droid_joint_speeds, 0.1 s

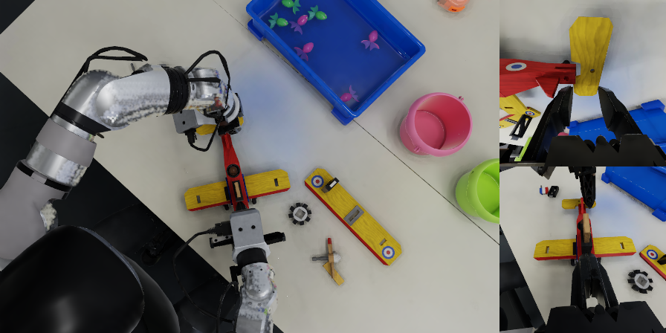R joints -1 -33 20 -44 14 51 21, 208 -38 78, 48 66 -58, 80 -60 -2, 0. L joints -103 32 -128 29 58 -38 4, 328 88 46, 12 -11 -99, 59 81 -1, 35. Camera 192 -68 905, 10 8 -99, 65 -76 0

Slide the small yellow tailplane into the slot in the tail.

[0.00, 0.00, 0.00, 0.00, 0.00, 0.00, 0.00, 1.00, 0.02, 0.02, 0.02, 0.01, 0.02, 0.00, 0.01, 1.00]
